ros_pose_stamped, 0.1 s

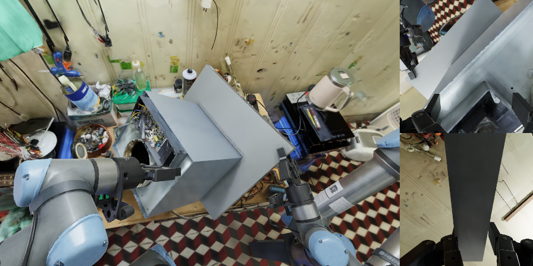R 335 -216 376, 98 10 20, -20 74 64, 38. L 309 169 421, 18 -72 -66, 40 67 -62, 88. Camera 122 165 979, 46 -16 -87, -17 -98 9
right_pose: {position: {x: 0.3346, y: -0.2164, z: 0.3758}, orientation: {x: 0.189, y: 0.605, z: 0.305, w: 0.711}}
right_gripper: {position: 0.0379}
left_pose: {position: {x: 0.3089, y: 0.1687, z: 0.4211}, orientation: {x: 0.155, y: 0.899, z: -0.374, w: 0.166}}
left_gripper: {position: 0.0876}

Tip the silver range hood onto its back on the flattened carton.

right_pose: {position: {x: 0.3363, y: -0.2176, z: 0.3772}, orientation: {x: 0.186, y: 0.604, z: 0.307, w: 0.712}}
right_gripper: {position: 0.0004}
left_pose: {position: {x: 0.3092, y: 0.1667, z: 0.4223}, orientation: {x: 0.153, y: 0.897, z: -0.377, w: 0.172}}
left_gripper: {position: 0.0872}
